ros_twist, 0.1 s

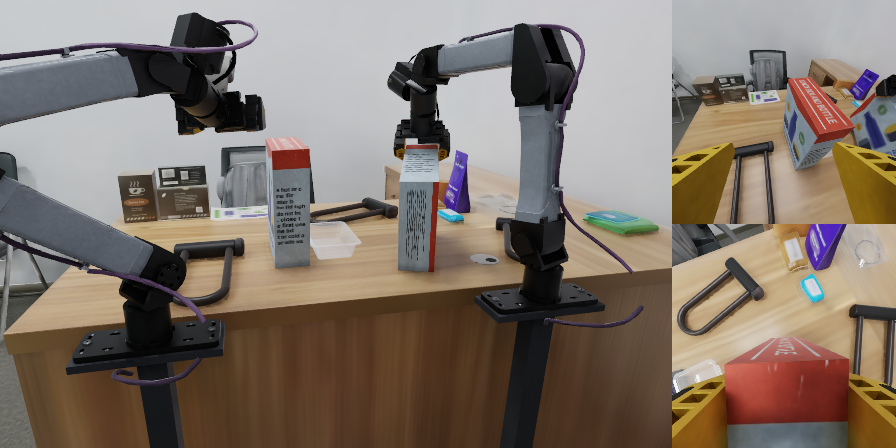R 385 -252 224, 49 -23 -84, -40 -92 2, 77. L 223 204 320, 92 -24 -32, -23 -97 6, 92. Camera -604 174 372, 93 -20 -30, -21 -98 0

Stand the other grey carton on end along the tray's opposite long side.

right_twist: {linear: {x: -0.089, y: 0.036, z: 0.130}, angular: {x: -0.01, y: 0.03, z: 0.00}}
right_gripper: {position: 0.074}
left_twist: {linear: {x: 0.000, y: 0.000, z: 0.000}, angular: {x: 0.00, y: 0.00, z: 0.00}}
left_gripper: {position: 0.093}
